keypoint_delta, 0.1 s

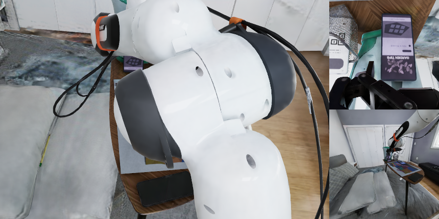R -37 542 865, -9 80 60, -99 0 -14, 88. Camera 702, 7 70 71, 99 -10 0

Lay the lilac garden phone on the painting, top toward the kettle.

R498506509508504492507504500
